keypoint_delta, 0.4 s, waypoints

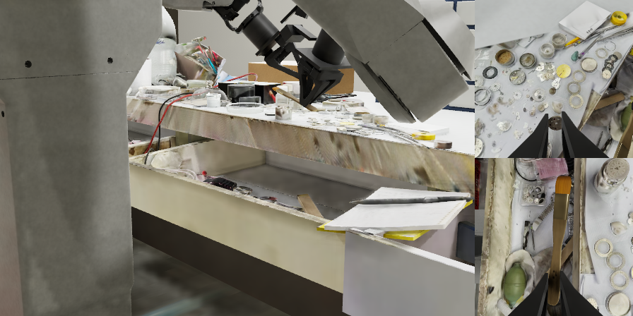R 129 126 1085, -33 88 34, 74 1 67, 12. L 130 88 1203, 69 71 -16, -21 -1 -98, 13. Camera 186, 0 21 98, 100 0 0

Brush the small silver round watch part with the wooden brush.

R464527465514506499510507490 L528486491479520513475520504
